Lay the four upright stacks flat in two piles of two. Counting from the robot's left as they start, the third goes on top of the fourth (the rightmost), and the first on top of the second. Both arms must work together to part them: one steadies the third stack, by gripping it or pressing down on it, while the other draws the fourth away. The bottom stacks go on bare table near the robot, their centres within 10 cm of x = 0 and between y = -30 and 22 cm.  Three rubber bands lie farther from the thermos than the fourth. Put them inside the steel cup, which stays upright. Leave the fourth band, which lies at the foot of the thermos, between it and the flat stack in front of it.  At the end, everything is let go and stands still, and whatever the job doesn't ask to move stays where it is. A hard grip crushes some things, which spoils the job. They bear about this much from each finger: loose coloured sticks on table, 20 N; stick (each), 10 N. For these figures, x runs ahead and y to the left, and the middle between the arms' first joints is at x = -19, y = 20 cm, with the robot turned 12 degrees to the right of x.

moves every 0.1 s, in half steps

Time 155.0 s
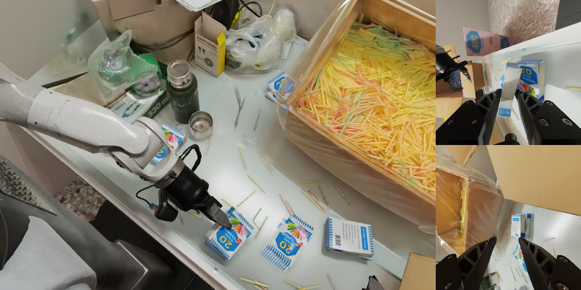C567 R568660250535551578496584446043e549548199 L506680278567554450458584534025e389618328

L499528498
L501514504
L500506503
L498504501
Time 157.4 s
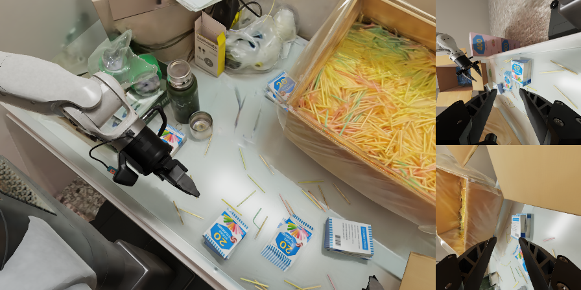C567 R568660250535551578496584446043e549548199 L488661291567555450457583535043e369603334

L502494496
L502496499
hold
L502496499
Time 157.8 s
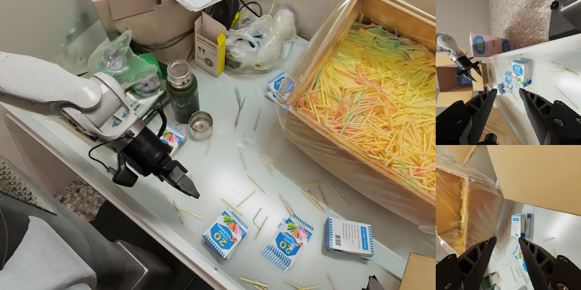C567 R568660250535551578496584446043e549548199 L488661291567555450457583535043e369603334

hold
hold
hold
hold
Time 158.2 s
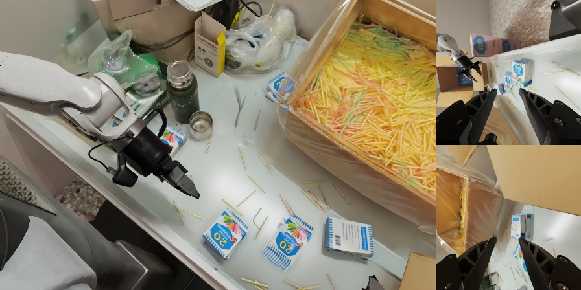C567 R568660250535551578496584446043e549548199 L488661291567555450458584535043e369603334

hold
hold
hold
hold
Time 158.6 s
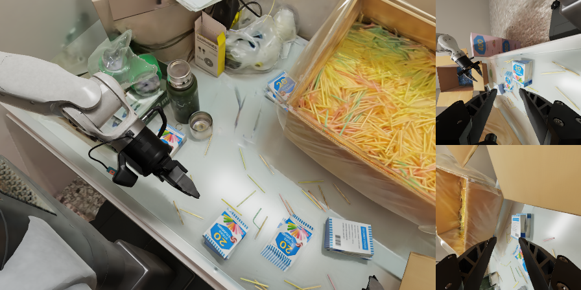C567 R568660250535551578496584446043e549548199 L488661291567555450458584534043e369603334

done
